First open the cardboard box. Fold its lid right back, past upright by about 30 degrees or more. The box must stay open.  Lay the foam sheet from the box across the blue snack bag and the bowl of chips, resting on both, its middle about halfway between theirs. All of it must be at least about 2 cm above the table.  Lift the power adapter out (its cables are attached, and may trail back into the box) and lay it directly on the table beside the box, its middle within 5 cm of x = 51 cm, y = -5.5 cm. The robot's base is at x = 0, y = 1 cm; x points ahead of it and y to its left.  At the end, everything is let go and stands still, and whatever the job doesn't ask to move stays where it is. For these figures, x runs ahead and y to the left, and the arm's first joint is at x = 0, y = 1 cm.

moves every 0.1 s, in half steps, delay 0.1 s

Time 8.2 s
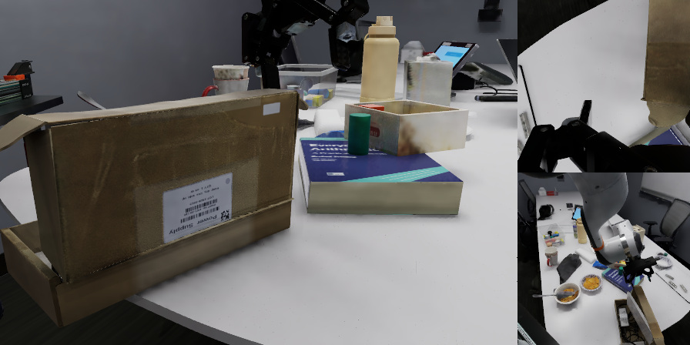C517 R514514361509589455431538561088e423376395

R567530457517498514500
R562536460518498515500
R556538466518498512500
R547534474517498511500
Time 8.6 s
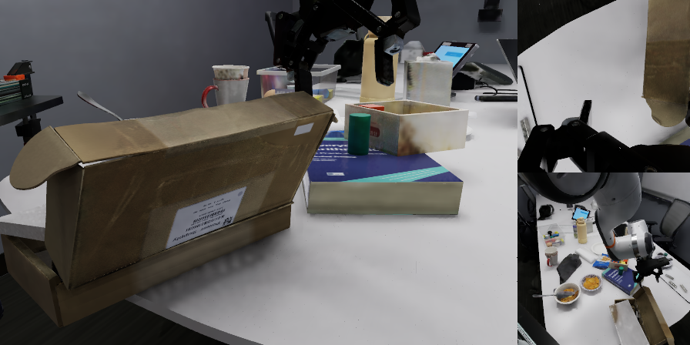C517 R521517354503591459429531563088e428383390

R540532483515498510500
R533528488514498509500
R529524493515498507500
R524520494513498506500
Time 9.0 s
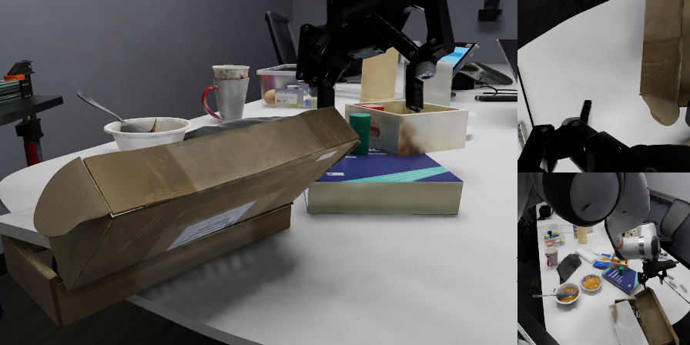C517 R526521350499593463427525564088e432390386

R521516494513498506500
R519514495513498506500
R518514497513498506500
R517514498513498506500
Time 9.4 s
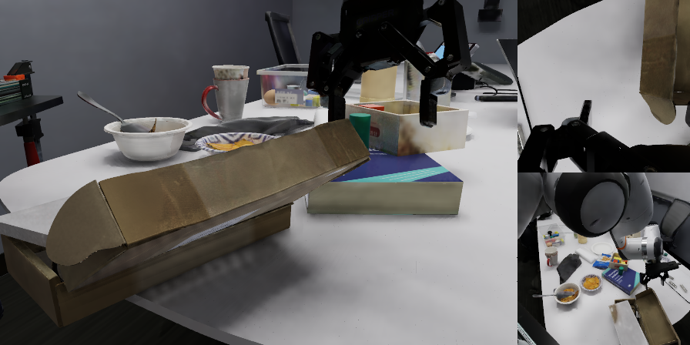C517 R528523349497593465427522564088e434394385

R513510500512500505500
R510506503512500502500
R509502505510498500500
R506500505510498500500
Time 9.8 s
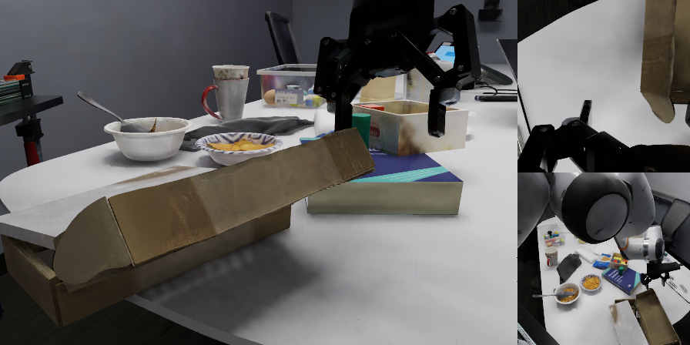C517 R530525348496594465427520565088e435397384

R505498507510498500500
R503498505510498500500
R502498504507498501500
hold
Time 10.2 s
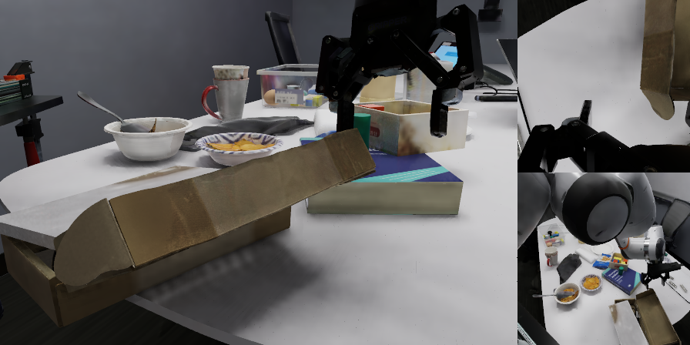C517 R530525348496595468426519565088e435397383

hold
hold
hold
hold
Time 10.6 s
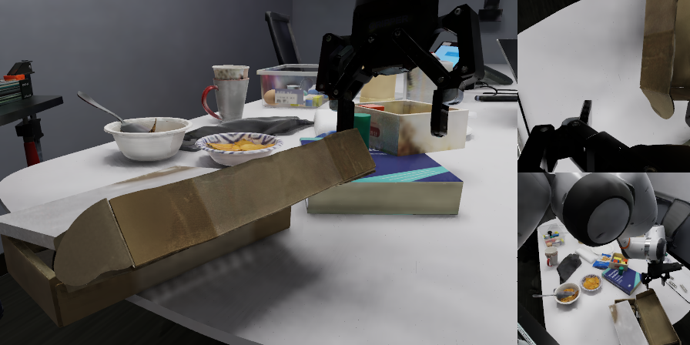C517 R530525349496595469426518565088e434397383

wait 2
R477474502494504498500
R456450506491508495500
R419424513482512490462
R385402519476514485462
R369414524473508483465
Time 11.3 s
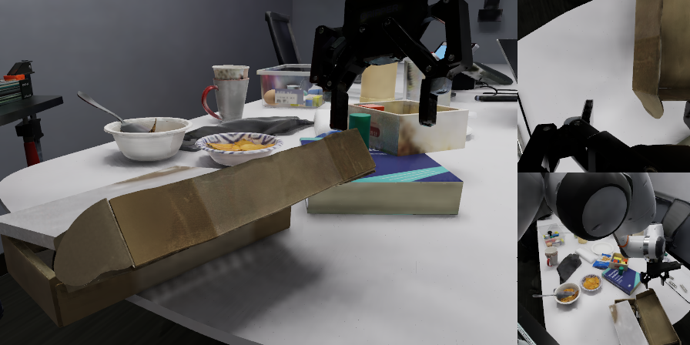C517 R527521349496594467428520567081e432392384

R361436527477504481475
R359456529480500481484
R387472524487500484495
R390480526488498483500
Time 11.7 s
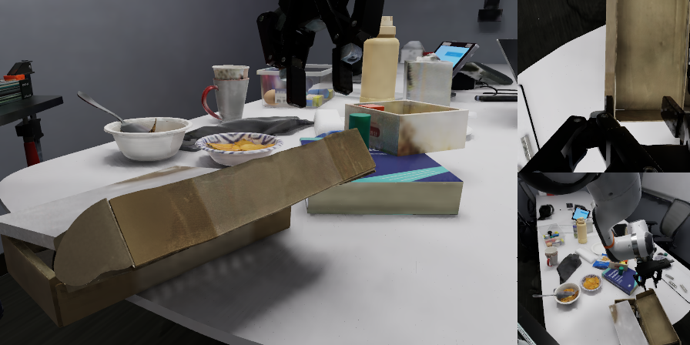C517 R512514352502590456431533565050e424378391

R395482527487498481500
R388484532487498479500
R408484530493498484500
R405482533493498484500
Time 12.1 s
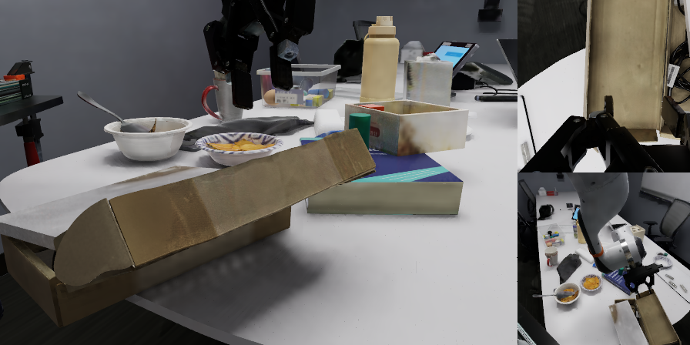C517 R500514354508586449432542561051e418372395

R404480532491498482500
R393482536491498480500
R409484534494498482500
R407488534494498482500
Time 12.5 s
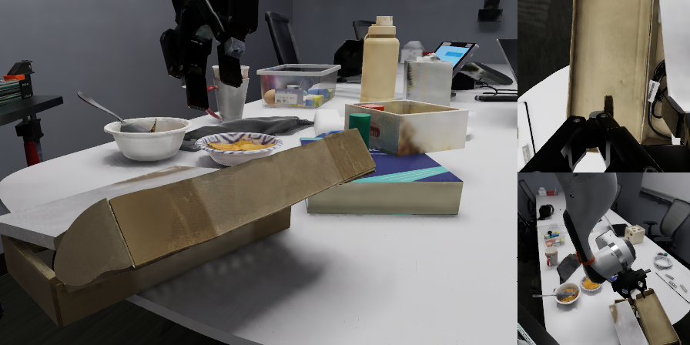C517 R489514356514581443434550556051e413367399

R404490535492498481500
R393494536491496480500
R410492530493498484500
R416506529494498485500
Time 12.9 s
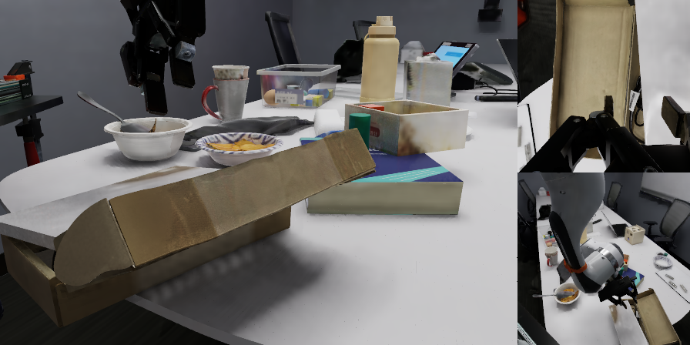C517 R477515359520577440437557552051e409365401

R423518527494496485500
R426528527496494486500
R430532528496496489500
R443534525499496492500
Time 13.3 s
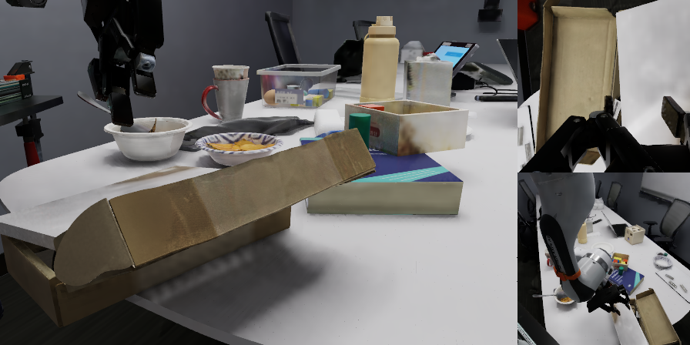C517 R468518361526573437439563548051e409364402

R454532524501496493500
R462530521501496493500
R468528517502496494500
R470524517502496494500
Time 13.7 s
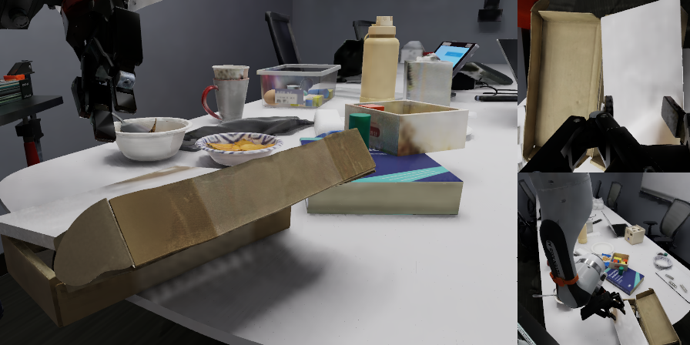C517 R463522363528571436440565546051e411366403

R472522518502498494500
R472520518
R472520518
R472518518503496497500
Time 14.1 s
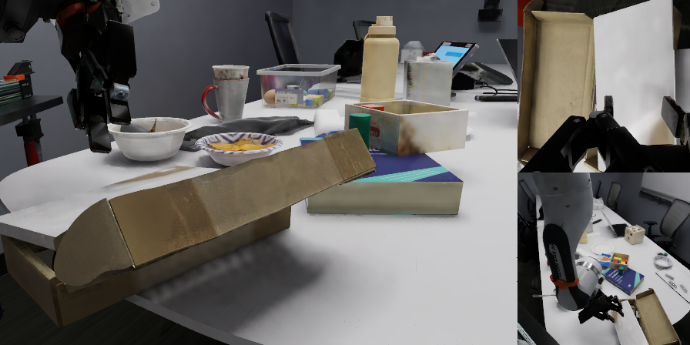C517 R462525363529570435441567545051e414367403

R476512516
R477508515
R480504515504498495500
R481502513505498497500
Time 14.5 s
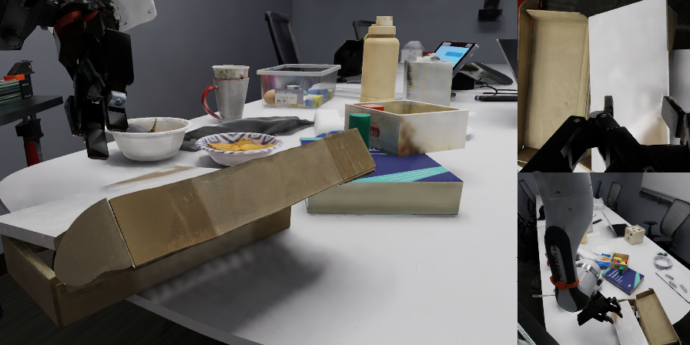C517 R461527364530570435440567544051e416368403

R481502513505498497500
R481502513
R483500512
R488498508
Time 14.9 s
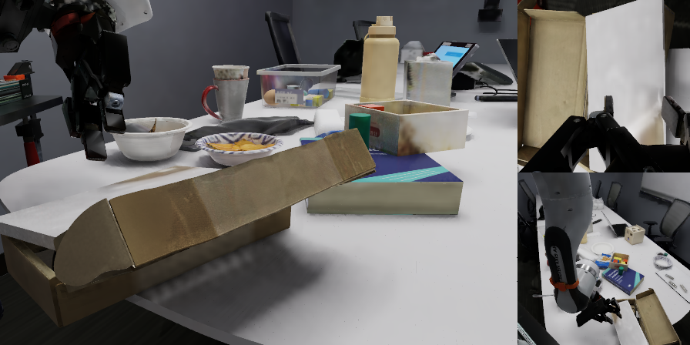C517 R460528365531570436441567545051e416369403

R493494505
R499492502
R502492501
R503492500
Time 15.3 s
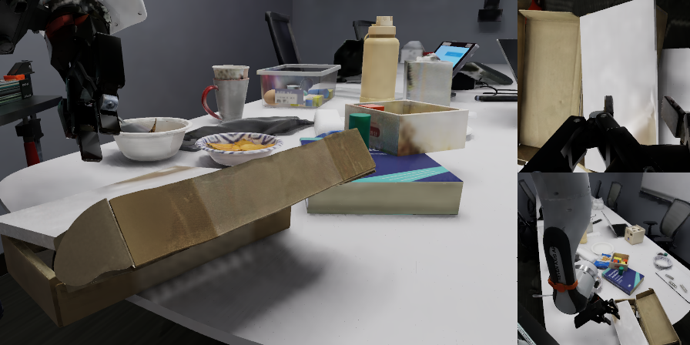C517 R458528366532571437441567545051e415368403

R500496500
hold
hold
hold
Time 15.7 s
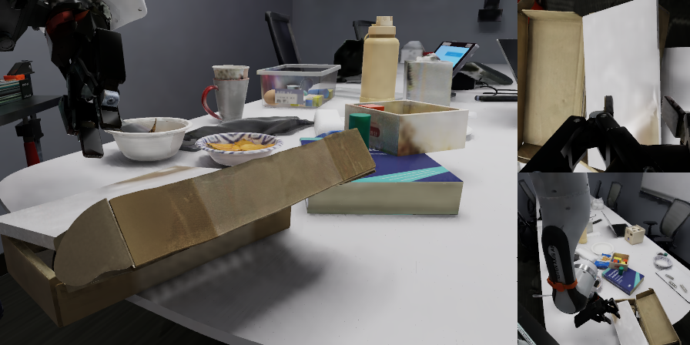C517 R459527366532571437441567545051e415368403

hold
hold
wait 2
R505528494
R507556488
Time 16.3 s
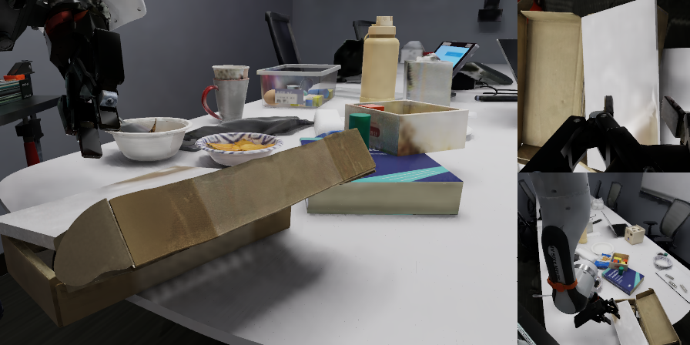C517 R458527366532571437441567545051e415368403

R510586482500498500500
R512610476
R511594478
R519578474
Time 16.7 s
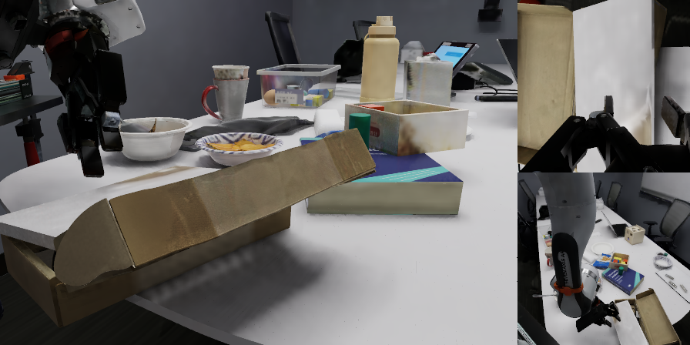C517 R459534364533571438440567544051e420373402

R530556473
R538538469
R541528466
R530510473497502497500
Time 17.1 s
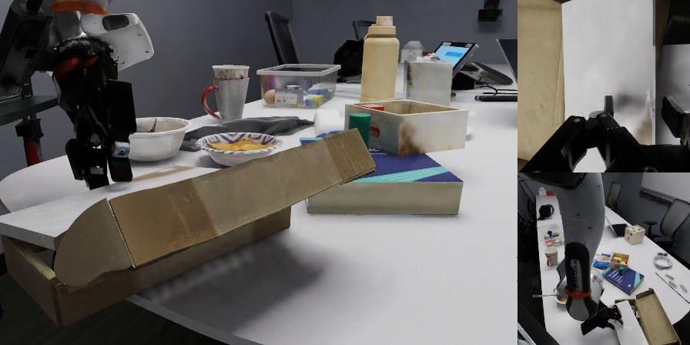C517 R462540361533571438440567544051e426379400

R518494484497502497500
R510480490495500493500
R506466492492500491500
R508452491489500485500
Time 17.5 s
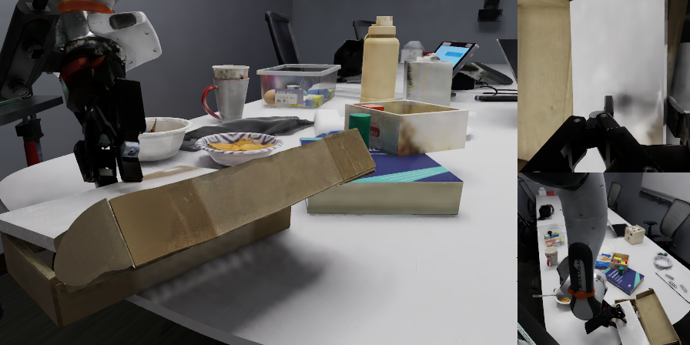C517 R465539359534569437442569543051e426379400

R506442492484500482500
R509438492484500479500
R514436493485500477500
R510454498488500483460
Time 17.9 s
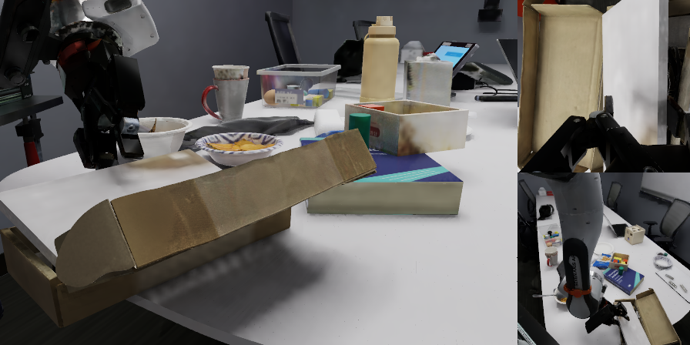C517 R467532357539563432446575539051e424376401

R504470501492500488460
R500484503496500492460
R500492503498502493462
R500494503497502495472
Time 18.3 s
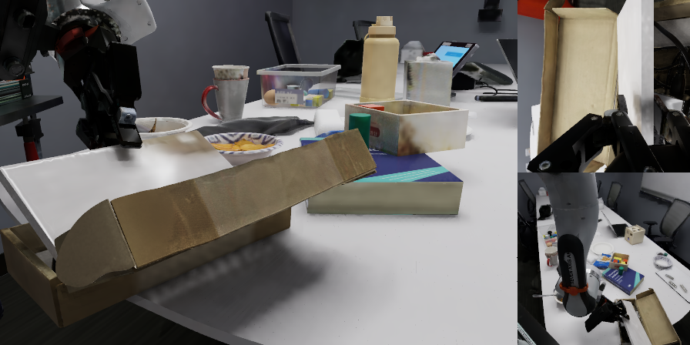C517 R468528356542559431450578536023e422373402

R502494501498502496482
R500496503498500496491
R499498502500502497491
R497500500498502499491
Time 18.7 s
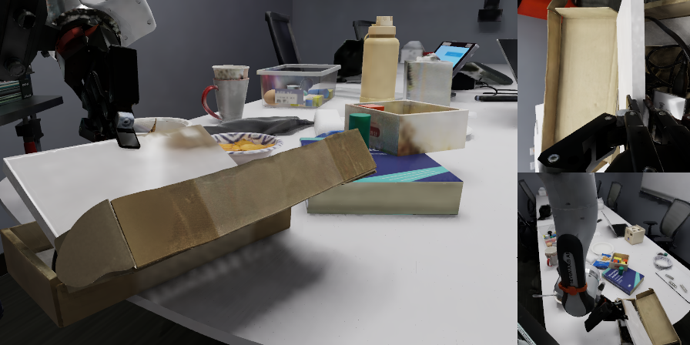C517 R468527357543557430451580536009e422373403

hold
hold
R498502496
R498502496
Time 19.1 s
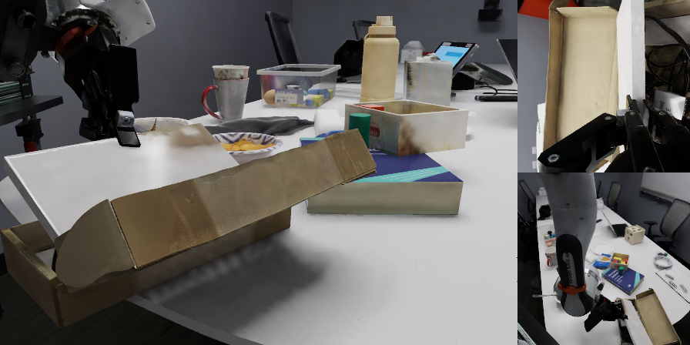C517 R468527357543557430452580535009e422373403

hold
hold
hold
hold
